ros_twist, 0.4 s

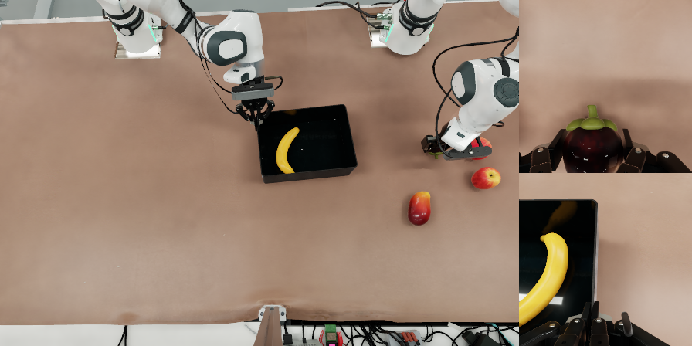R 417 -20 91, 60 9 -80, 15 -99 0, 6. L 449 587 22, -1 0 -100, 13 -99 0, 63. Camera 889 57 1028, -31 -6 -95, -5 100 -5

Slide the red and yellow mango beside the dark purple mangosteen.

right_twist: {linear: {x: 0.000, y: 0.000, z: 0.000}, angular: {x: 0.00, y: 0.00, z: 0.00}}
right_gripper: {position: 0.000}
left_twist: {linear: {x: 0.001, y: 0.000, z: -0.001}, angular: {x: 0.00, y: 0.00, z: 0.00}}
left_gripper: {position: 0.062}
